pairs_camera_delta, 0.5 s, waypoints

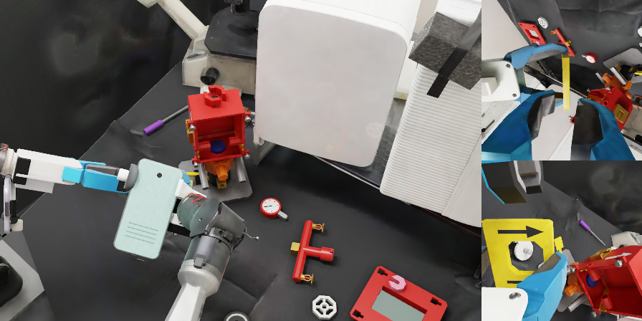R -144 69 1091, -41 -14 90, 29 -96 -2, 82. L -214 37 1051, 86 26 44, -41 -17 90, 27. Camera 1119, 0 -63 -78

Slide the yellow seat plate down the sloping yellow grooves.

R: position x=-1 y=-3 z=-3 rotation rx=+1.0 ry=+0.1 rz=-0.3 grip=-41 | L: position x=+0 y=+0 z=+1 rotation rx=-0.2 ry=-0.2 rz=-0.5 grip=+1
